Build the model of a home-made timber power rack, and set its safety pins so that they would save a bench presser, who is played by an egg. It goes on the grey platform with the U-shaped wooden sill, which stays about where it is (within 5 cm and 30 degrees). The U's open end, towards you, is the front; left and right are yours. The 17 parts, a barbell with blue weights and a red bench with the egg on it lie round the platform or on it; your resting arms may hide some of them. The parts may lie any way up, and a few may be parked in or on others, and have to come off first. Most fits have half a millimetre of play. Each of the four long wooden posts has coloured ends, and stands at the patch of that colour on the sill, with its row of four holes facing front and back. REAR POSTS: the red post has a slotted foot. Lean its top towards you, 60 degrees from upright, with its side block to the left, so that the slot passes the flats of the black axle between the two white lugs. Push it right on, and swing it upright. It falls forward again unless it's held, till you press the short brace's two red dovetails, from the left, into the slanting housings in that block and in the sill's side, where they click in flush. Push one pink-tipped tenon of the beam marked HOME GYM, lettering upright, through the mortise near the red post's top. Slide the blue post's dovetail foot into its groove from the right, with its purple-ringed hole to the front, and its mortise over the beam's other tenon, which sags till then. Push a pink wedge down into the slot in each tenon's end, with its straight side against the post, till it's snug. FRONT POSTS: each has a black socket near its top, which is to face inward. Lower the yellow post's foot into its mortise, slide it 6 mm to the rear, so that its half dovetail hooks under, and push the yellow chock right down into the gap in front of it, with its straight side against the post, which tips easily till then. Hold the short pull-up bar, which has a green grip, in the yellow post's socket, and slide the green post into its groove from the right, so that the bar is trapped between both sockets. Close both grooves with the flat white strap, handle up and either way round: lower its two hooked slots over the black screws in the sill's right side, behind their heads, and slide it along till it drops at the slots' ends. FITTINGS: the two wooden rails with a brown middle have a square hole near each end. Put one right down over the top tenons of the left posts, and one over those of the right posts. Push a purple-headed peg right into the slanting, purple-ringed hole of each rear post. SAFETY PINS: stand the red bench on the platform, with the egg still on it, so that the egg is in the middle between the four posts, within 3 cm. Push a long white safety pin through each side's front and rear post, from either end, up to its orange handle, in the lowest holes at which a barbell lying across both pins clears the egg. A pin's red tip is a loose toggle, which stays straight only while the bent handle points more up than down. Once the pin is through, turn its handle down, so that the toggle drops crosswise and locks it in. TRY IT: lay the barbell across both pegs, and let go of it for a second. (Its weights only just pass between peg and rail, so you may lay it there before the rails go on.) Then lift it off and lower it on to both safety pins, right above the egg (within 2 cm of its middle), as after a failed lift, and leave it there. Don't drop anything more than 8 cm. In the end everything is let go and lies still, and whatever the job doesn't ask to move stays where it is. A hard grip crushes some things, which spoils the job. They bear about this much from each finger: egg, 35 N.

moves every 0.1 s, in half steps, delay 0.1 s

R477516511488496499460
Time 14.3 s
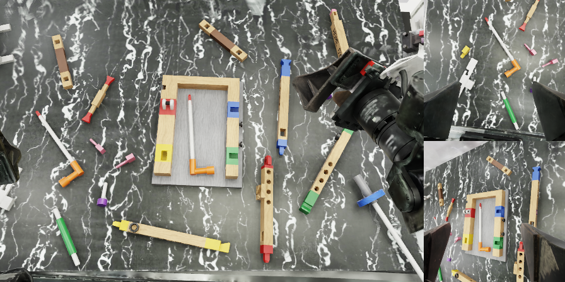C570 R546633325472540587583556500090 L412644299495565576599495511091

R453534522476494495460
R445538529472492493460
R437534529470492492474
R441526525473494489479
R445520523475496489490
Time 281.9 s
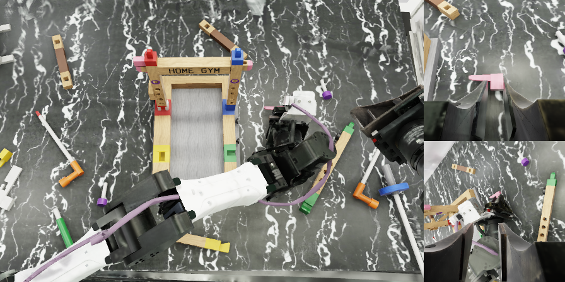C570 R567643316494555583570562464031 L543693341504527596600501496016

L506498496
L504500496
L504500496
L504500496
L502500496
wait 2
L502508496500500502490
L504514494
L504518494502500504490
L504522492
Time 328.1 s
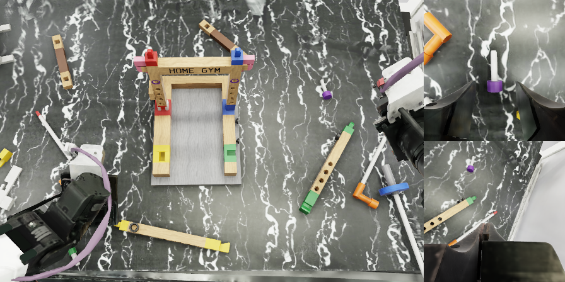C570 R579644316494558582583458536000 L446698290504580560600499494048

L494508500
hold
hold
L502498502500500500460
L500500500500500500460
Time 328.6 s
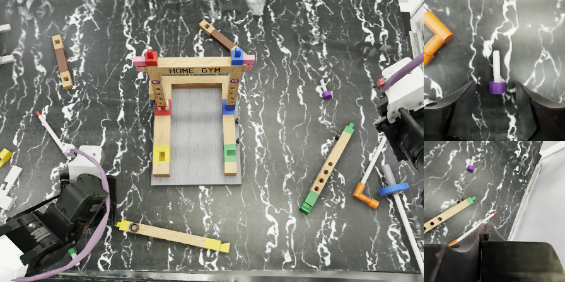C570 R579644316494558582583458536000 L445699291505579561600499494037

L500500498498500500471
L500500498498500500490
L500500498498500500490
L500500498498500500490
hold
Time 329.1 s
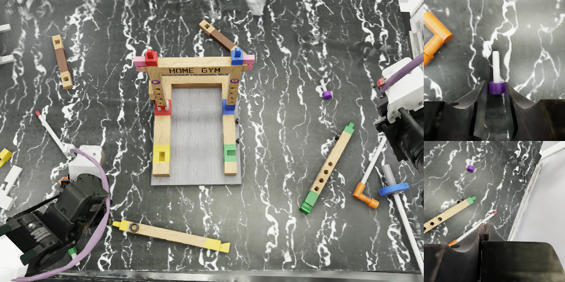C570 R579644316494558582583458536000 L445699291505579561600499494018

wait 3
L500478500
L500458500
L510434507500498494490
L523416517501496488490
L548416534497492474490
L566422545492488462490
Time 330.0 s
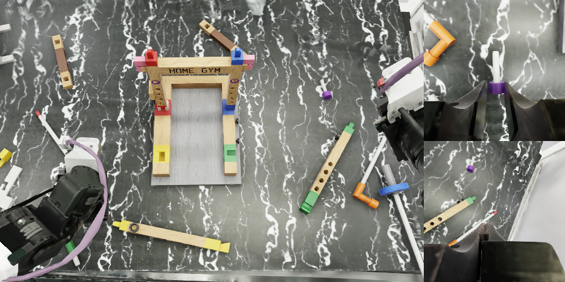C570 R579644316494558582583458536000 L448688293508579560600494494018

L581430556488486453490
L589430562487486447490
L591426563487488443490
L594414569489488438490
L587414566491490442490
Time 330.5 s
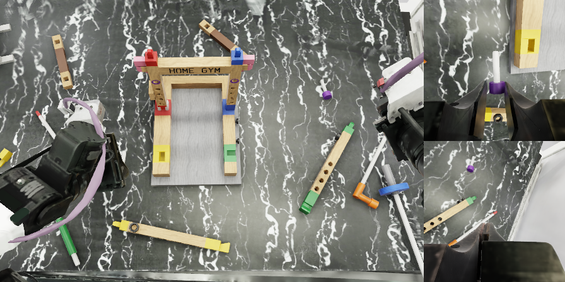C570 R579644316494558582583458536000 L461677305524580555595468505018

L579418560493492446490
L569426551496494452490
L560430547498494456490
L552432545500496462490
L548432546500496464490
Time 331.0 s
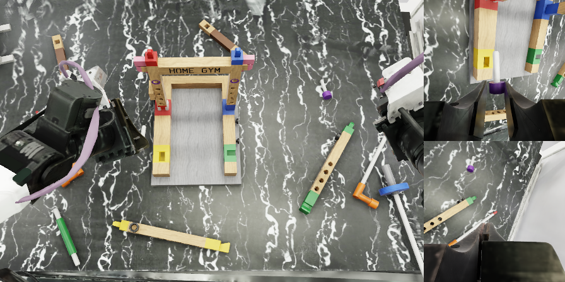C570 R579644316494558582583458536000 L471667314540576551584447512018

L544434544502498468490
L540436544502498468490
L538438542502498470490
L536438544502498470490
L532446540505500476490
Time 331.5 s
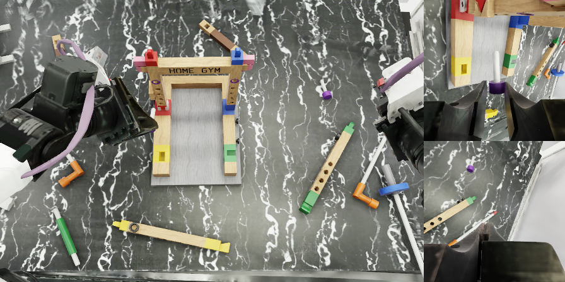C570 R579644316494558582583458536000 L475661320549572550576437516018

L528454537505500480490
L524462531507500484490
L522464531507500484490
L520464531507500486490
L518462529509500486490
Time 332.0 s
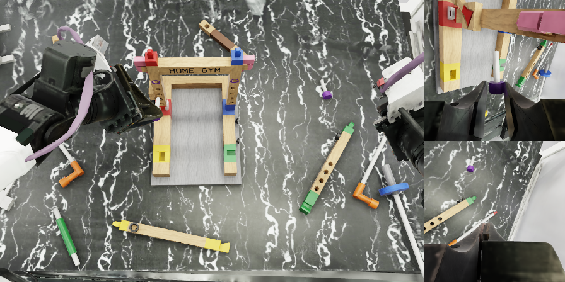C570 R579644316494558582583458536000 L477659324552570549572434518018

L517464523509500488490
L517466517509502490490
L517468515509502490490
L517468515510502492490
L515470515510500492490
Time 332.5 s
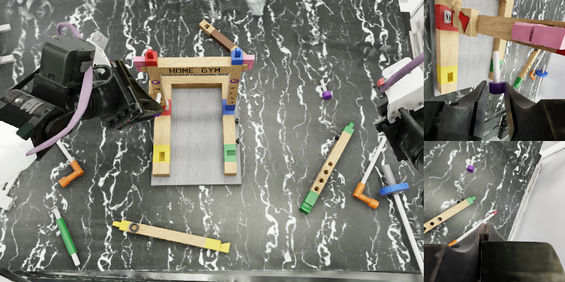C570 R579644316494558582583458536000 L478658325553569549571432518018

L513472513510500492490
L510480509506500494490
L506490504
L504494500
hold
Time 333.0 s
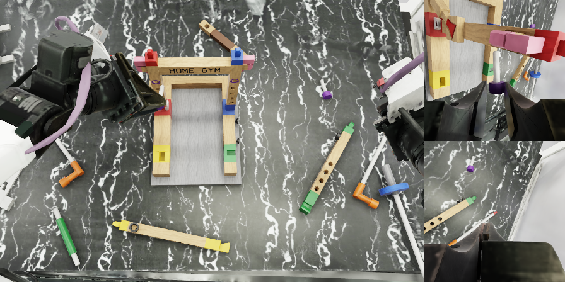C570 R579644316494558582583458536000 L479654328556565552569429515018

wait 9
L496504502502496504490
L494504504506492506490
L494506504504492506490
L494504504504492504490
L496504502504494504490
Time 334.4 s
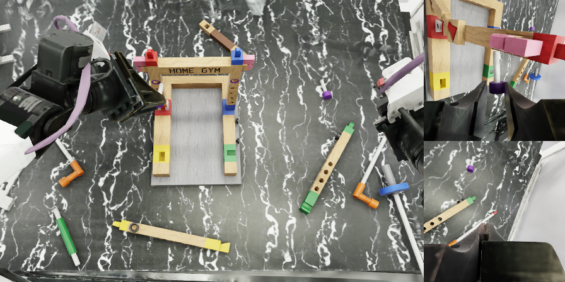C570 R579644316494558582583458536000 L479654328554565553569430516018

L498504500504496502490
hold
hold
L498504496
L498502496
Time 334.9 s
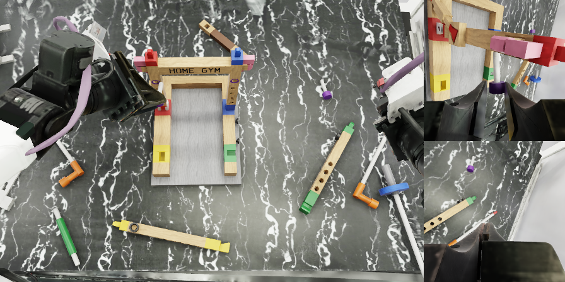C570 R579644316494558582583458536000 L479655329553565555569430516018

hold
hold
hold
hold
hold
